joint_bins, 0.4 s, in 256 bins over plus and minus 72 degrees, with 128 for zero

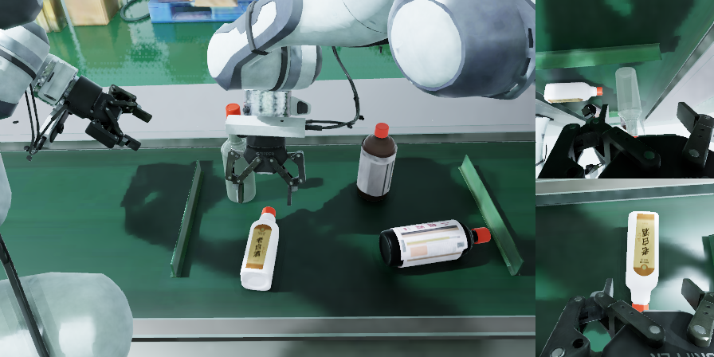R joints 41 36 -8 -96 23 107 26, 431 83 101, -47 3 -88, 7 100 0, 88. L joints 12 26 10 -108 -52 103 141, 576 336 170, 1 -76 -65, 100 -3 6, 88. Camera -186 38 702, 75 4 -66, 3 -100 -4

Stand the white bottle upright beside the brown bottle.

128 128 129 128 128 128 128 254 126 128 130 128 127 128 128 255
